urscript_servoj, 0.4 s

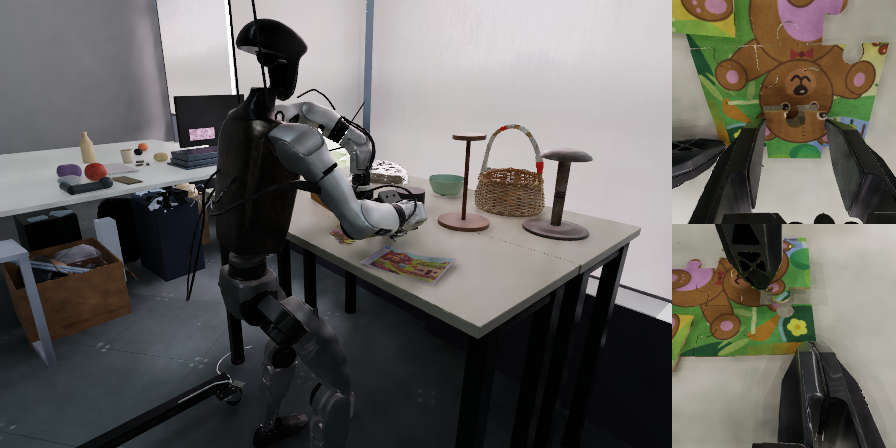R joints -34 -33 22 20 8 6 62, 306 -52 11, 19 82 -54, 98 -20 4, 0. L joints -108 18 -123 34 -1 -47 -38, 287 20 28, 0 -2 -100, 19 98 -2, 39. Camera -397 -835 400, 54 77 -33, 82 -58 0
servoj([-0.6020, -0.5768, 0.3804, 0.3455, 0.1369, 0.1032, 1.0738]) # right
rq_move(255) # right
servoj([-1.8899, 0.3149, -2.1464, 0.5939, -0.0128, -0.8146, -0.6671]) # left
rq_move(135) # left

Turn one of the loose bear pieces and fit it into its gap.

servoj([-1.8555, 0.2960, -2.1499, 0.6275, -0.0288, -0.7928, -0.6699]) # left
rq_move(143) # left
